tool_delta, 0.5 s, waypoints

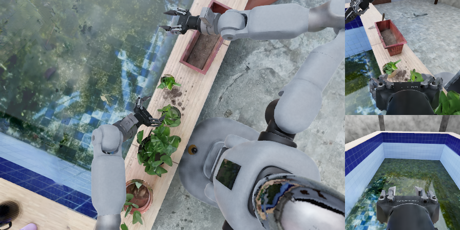R -39 1129 460, -83 48 28, 32 0 95, 55. L -58 1186 122, 55 68 48, 65 1 -76, 94. Camera 1370, 0 100 7, 100 0 0

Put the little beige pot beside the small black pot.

R500500500500500500499 L459467548531509473499
